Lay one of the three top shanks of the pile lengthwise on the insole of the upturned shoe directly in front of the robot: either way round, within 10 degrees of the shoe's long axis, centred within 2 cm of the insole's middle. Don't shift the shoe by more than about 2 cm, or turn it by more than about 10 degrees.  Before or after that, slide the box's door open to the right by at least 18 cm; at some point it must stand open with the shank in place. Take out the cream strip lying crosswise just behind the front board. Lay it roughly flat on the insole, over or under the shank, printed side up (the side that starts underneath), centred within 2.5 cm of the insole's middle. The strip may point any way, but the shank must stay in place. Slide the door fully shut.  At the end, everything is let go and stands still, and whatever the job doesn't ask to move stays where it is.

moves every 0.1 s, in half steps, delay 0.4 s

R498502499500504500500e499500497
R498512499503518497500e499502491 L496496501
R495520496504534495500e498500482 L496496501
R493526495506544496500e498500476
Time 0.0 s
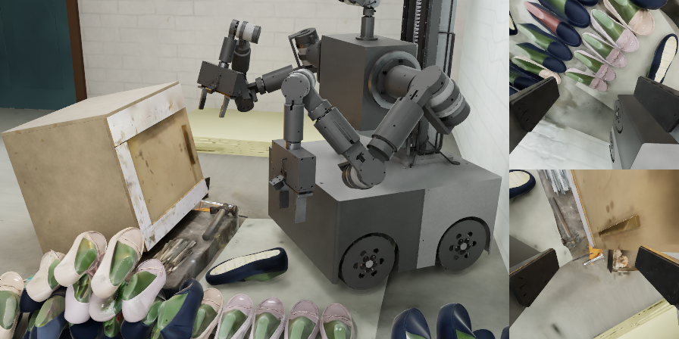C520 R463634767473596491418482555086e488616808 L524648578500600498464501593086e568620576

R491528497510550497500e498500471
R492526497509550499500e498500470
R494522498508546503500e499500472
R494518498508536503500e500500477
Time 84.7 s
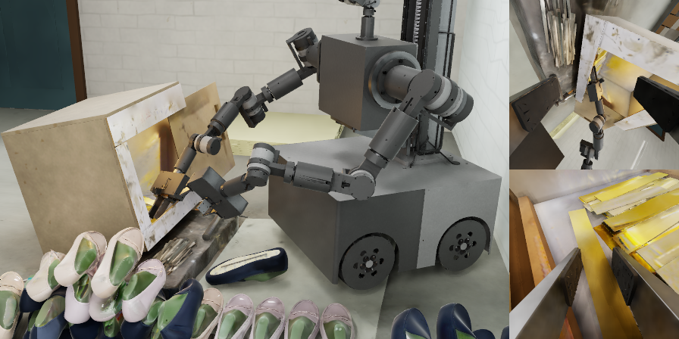C520 R416711708456571444436519575031e494624792 L456671651440549563432427493085e570638601

R500500500500500500495
R500500500500500500495
R500502500500500500506
R498502499
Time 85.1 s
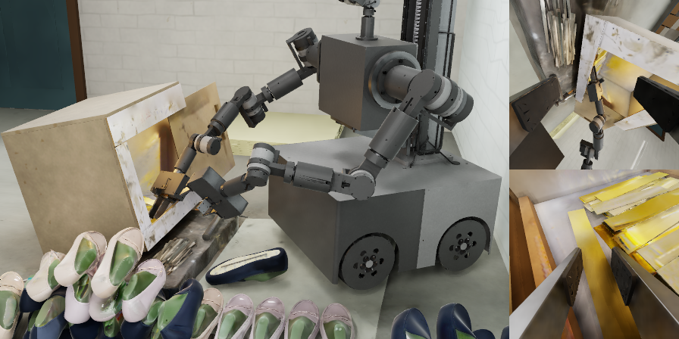C520 R416711708456570444436519575030e494624792 L456671651440549563432427493085e570638601

hold
hold
hold
R500498500
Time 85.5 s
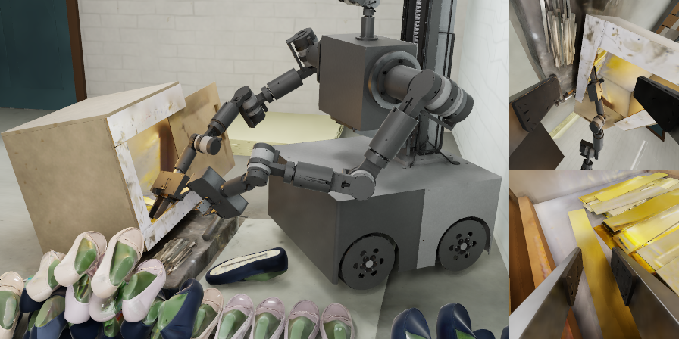C520 R415711708456570444436519575030e494624792 L456671651440549563432427493085e570638601

R502496501
hold
hold
hold
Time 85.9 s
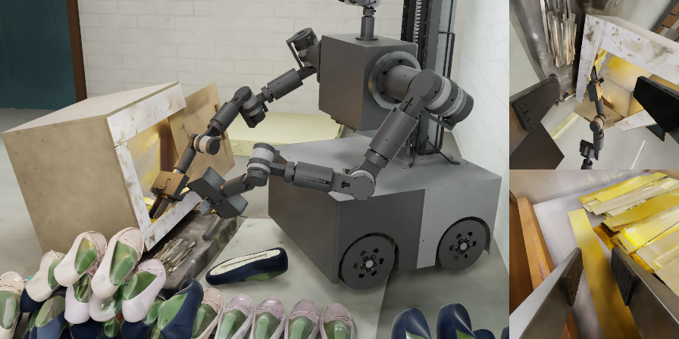C520 R415711708456571445436519575030e494624792 L456671651440549563432427493085e570638601

hold
hold
R496486499
R492472499501500498500
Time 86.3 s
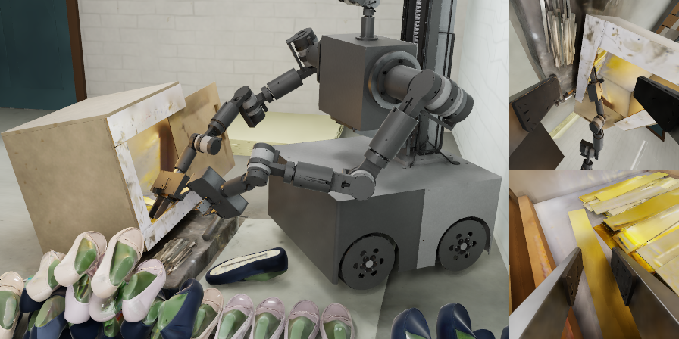C520 R416711708456571445436519575030e493623792 L456671651440549563432427493085e570638601

R491464497504502495500
R488454493504504495500
R497438484506508494500
R508426477510512491500e478456496
R534428472508510495500
R556436473506510496500
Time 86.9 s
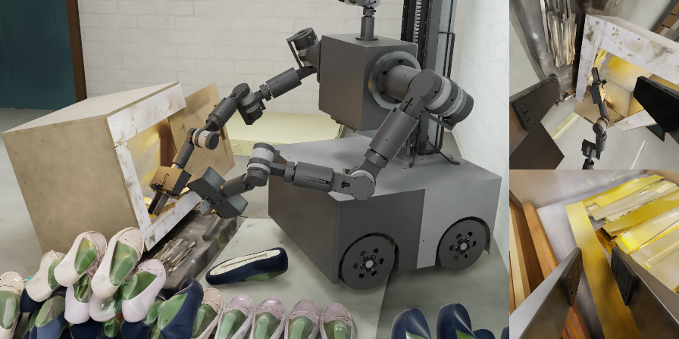C520 R415705708458574447437518576030e491619793 L456671651440549563432427493085e570638601

R562438476508510496500
R559438477506512496500e505508493
R560438475505510498500e508518484
R563442474506510496500
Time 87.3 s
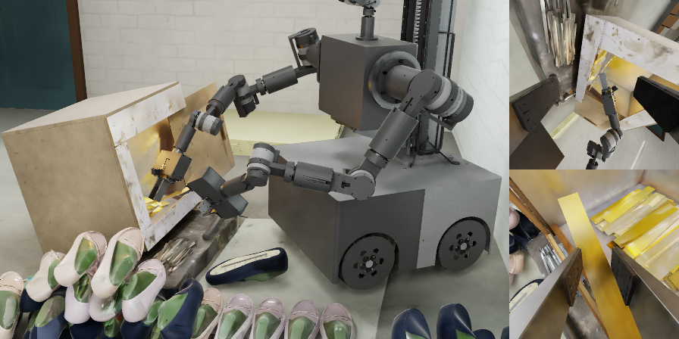C520 R422689702458579455446519582030e488613793 L456671651440549563432427493085e570638601

R536466483503506499500
R506490494
hold
hold
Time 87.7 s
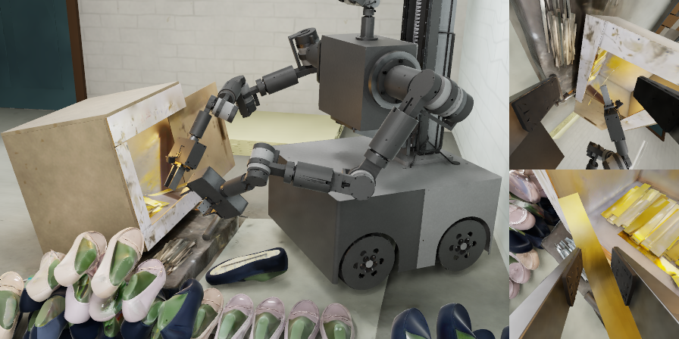C520 R436677697458583463454516588030e488613792 L456671651440549563432427493085e570638601

hold
R501500496498502495500e501500498
R507502486490508486500e503504492
R513504469480514474500e507510486
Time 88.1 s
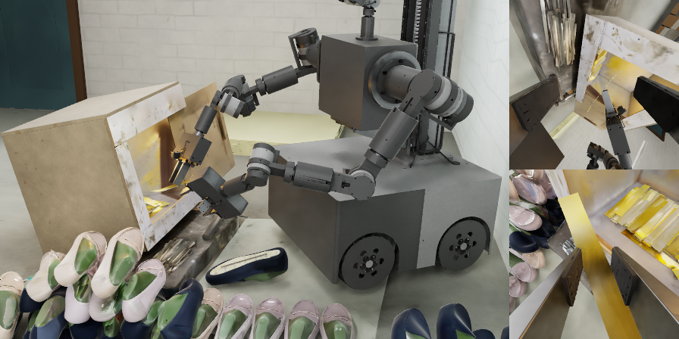C520 R437674696457582462455516588030e488612790 L456671651440549563432427493085e570638601

R524506451472520460500e510514478
R535502438465526449500e513518469
R544496424458532440506e519522466
R549492416454534432500e521524465
R500500500500500500506
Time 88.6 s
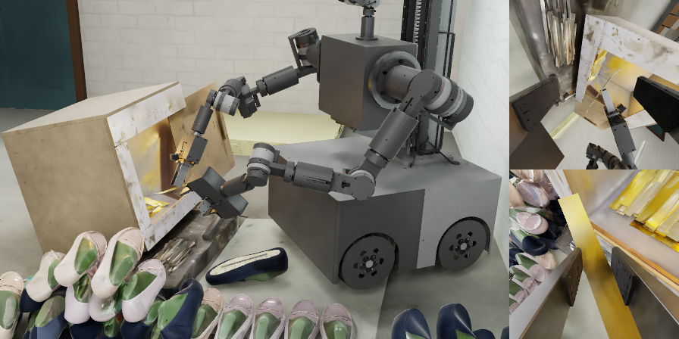C520 R439676690469584455469536588027e489614787 L456671651440549563432427493085e570638601

R500500500500500500500
R510498478487512478506
R509498488495504492500
R500500500500500500506
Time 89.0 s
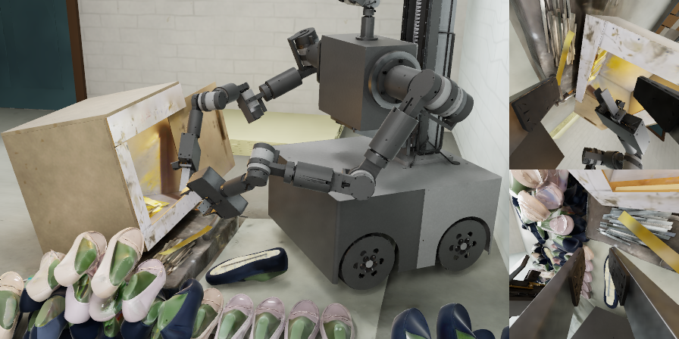C520 R446676680485580442495557582023e492618782 L456671651440549563432427493085e570638601

hold
R500500500500500500506
hold
R500500500500500500506
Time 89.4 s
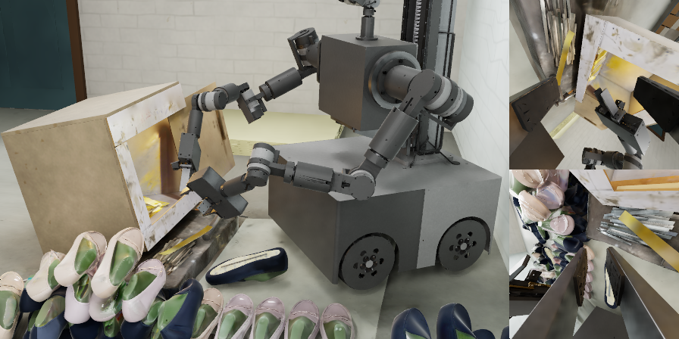C520 R447675677489578438504562578017e492618782 L456671651440549563432427493085e570638601

hold
R500500500500500500506
hold
R500500500500500500506
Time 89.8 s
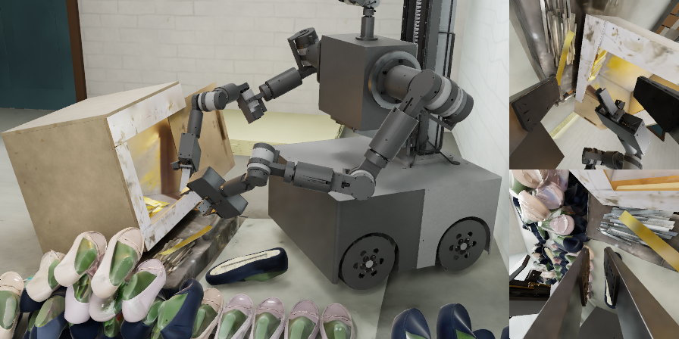C520 R447675677489578438504562578012e492618782 L456671651440549563432427493085e570638601

hold
R500500500500500500506
hold
R500500500500500500506
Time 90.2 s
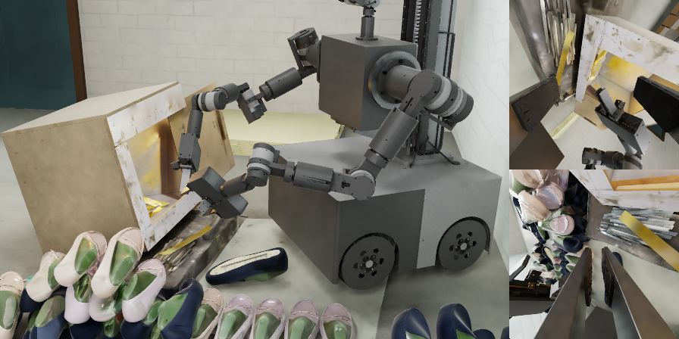C520 R447675677489578438504562578007e492618782 L456671651440549563432427493085e570638601

hold
R500500500500500500506
hold
R500500500500500500506
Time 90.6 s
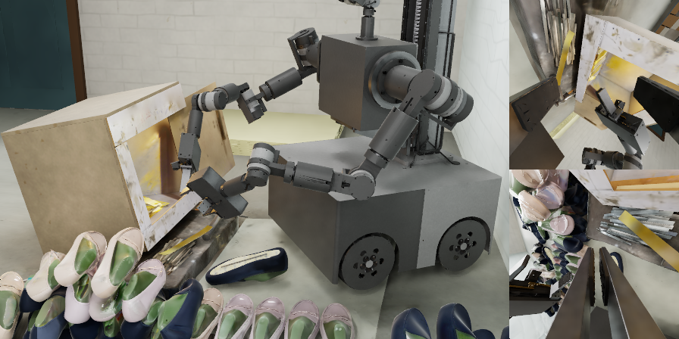C520 R447675677489578438504562578002e492618782 L456671651440549563432427493085e570638601

hold
R502510505504494508514
R505520510508488513513
R504526512509488516500
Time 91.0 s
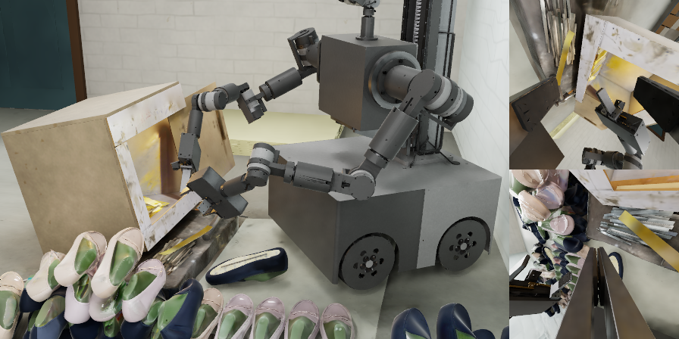C520 R447675677489578438504562578000e492618782 L456671651440549563432427493085e570638601

R503518510506492513500
R505518510505492510506e512522502
R504524512508490513506e515526501
R506526513510488514500
R504518508507490511500
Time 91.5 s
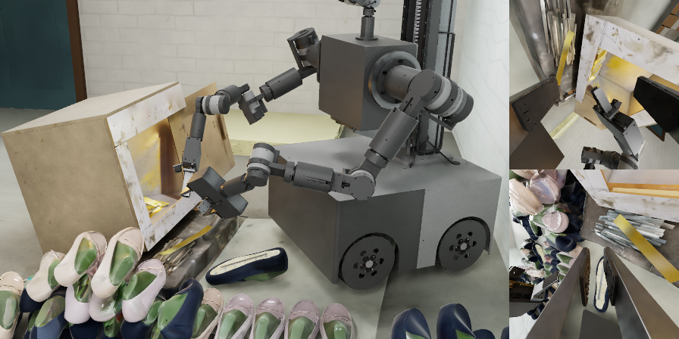C520 R448679679486580442492557582013e493620783 L456671651440549563432427493085e570638601

R503518510506492513507
R504522512507490515507
R506526513508488513500
R505520510507492511500e512518502
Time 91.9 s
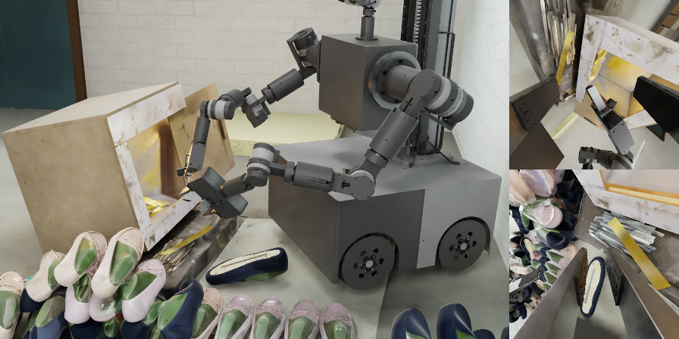C520 R448684682482582445480551583019e494623784 L456671651440549563432427493085e570638601

R503518510507492511507e515520501
R505522510508488513507
R506526513509488516500
R505520510506492513500
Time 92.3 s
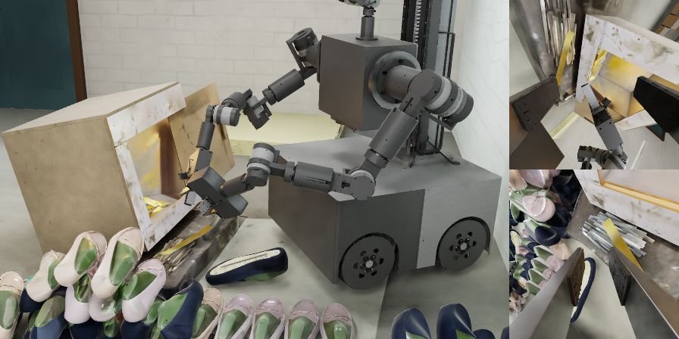C520 R449688684477583448469544584025e496626785 L456671651440549563432427493085e570638601

R503520510507492511507
R504522512508488513507
R506524513507488515500
R503518510507492511500
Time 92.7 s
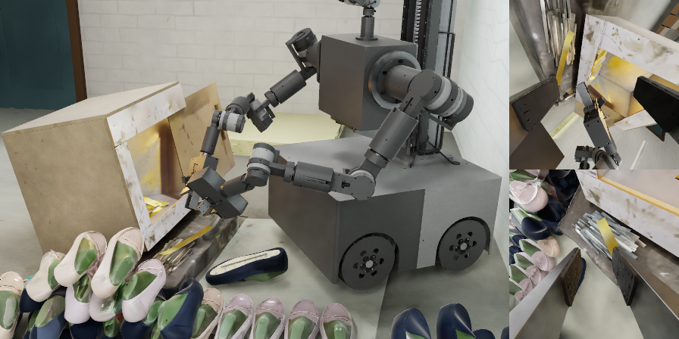C520 R450693686473583451458535584032e498629787 L456671651440549563432427493085e570638601

R502520507509490512507
R501524509509488516507
R503524510508488518500
R502516507505492510500
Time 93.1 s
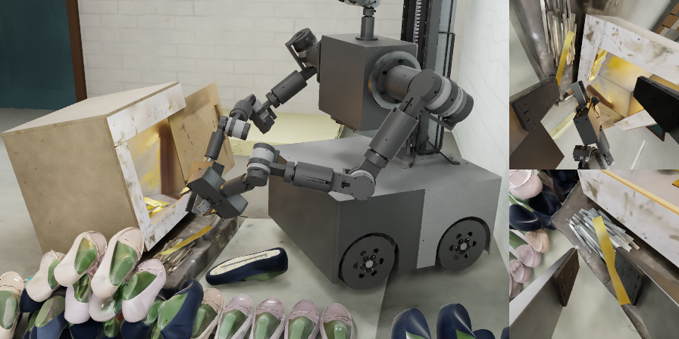C520 R451698689469583454449526582039e499631788 L456671651440549563432427493085e570638601

R499516502504494506500
R497520501505492508500
R497522501505492510500
R497520501505494510500
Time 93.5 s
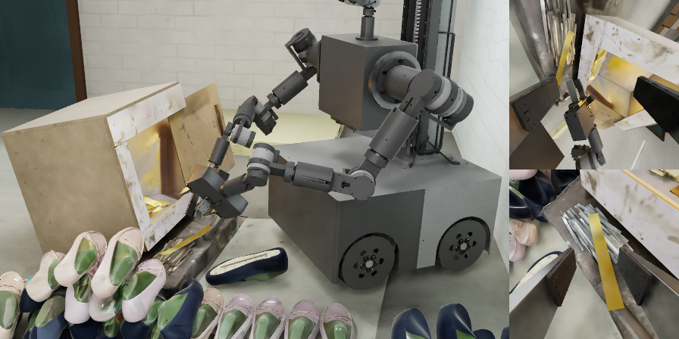C520 R452702691463582456440515578045e501633789 L456671651440549563432427493085e570638601

R497516501505494508500
R498514499504494506500
R500508500
R500508500501498503500
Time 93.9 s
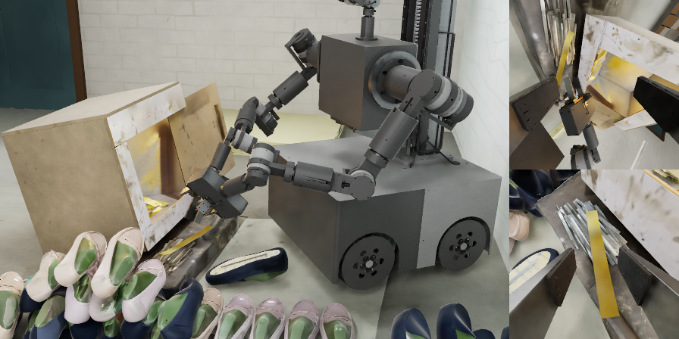C520 R450706691459581457435508576045e502633789 L456671651440549563432427493085e570638601

R497510497502496505500
R497510497502496505500
R497508497502498505500
R499508497502498505500
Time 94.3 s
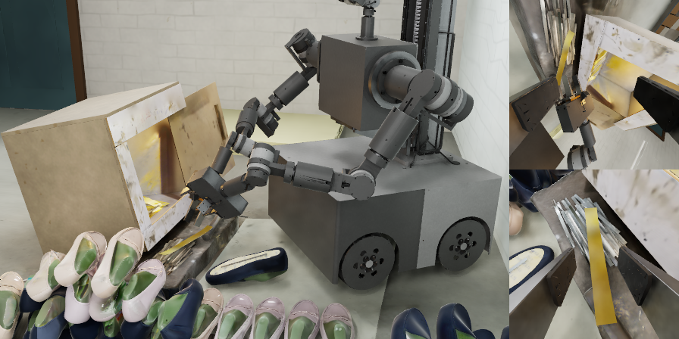C520 R450708691458580457433504574045e502634788 L456671651440549563432427493085e570638601

R499508497
R498508499501498503500
R498506499
R498506499501498503500
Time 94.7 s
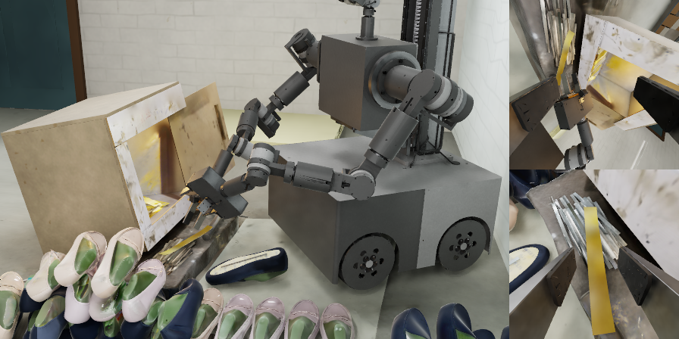C520 R449710690456579458431500572045e503635786 L456671651440549563432427493085e570638601

R499506497
R499504497502498501500
R498504499501498503500
R498504499
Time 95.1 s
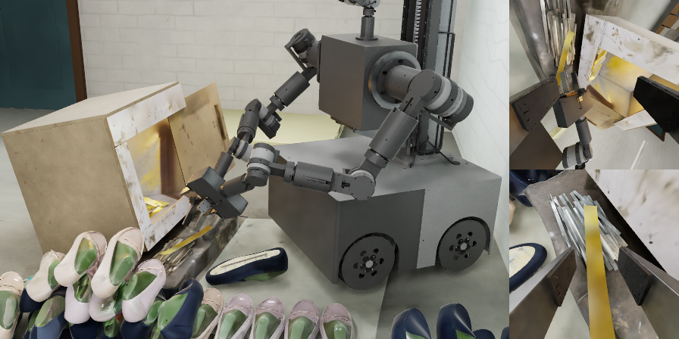C520 R449712690455579458430498571045e504635786 L456671651440549563432427493085e570638601

R499502497501498503500
R500504500
R498504499502498501500
R498504499
